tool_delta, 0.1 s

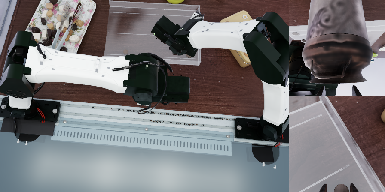R 178 800 471, 32 76 56, 87 0 -50, 29. L 21 644 298, 7 71 70, -99 -1 11, 34. Camera 817, 1 95 30, 100 -2 0

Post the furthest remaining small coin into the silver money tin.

R498503500499499499499 L500500500500500500501
